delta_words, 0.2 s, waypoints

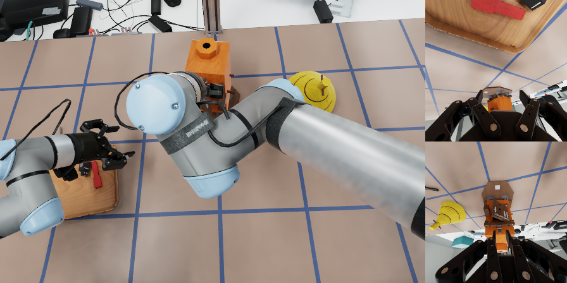R -61 534 395, 10 76 64, -99 -1 17, 27. L -286 694 331, 50 73 46, -55 -15 82, 88. Camera 798, -5 91 42, 100 5 0

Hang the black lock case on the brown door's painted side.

R right 0 close 1 L left 20 down 9 near 8 tipnear 2 cw 3 tipleft 1
